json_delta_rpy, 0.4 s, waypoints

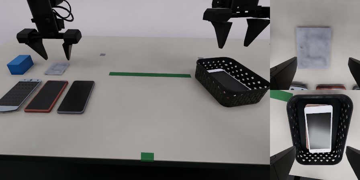R 354 -259 138, -14 -3 -99, 22 -98 0, 79. L 428 293 53, 6 0 -100, 0 -100 0, 77. Camera -100 10 302, 81 1 -59, 2 -100 1

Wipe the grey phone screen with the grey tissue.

{"right": {"position": {"x": 0.1, "y": 0.1, "z": -0.2}, "rotation": {"roll": -0.4, "pitch": -0.1, "yaw": 0.1}, "grip": 1.00}, "left": {"position": {"x": 17.6, "y": 9.6, "z": -8.3}, "rotation": {"roll": 0.5, "pitch": 2.4, "yaw": -0.1}, "grip": 0.98}}
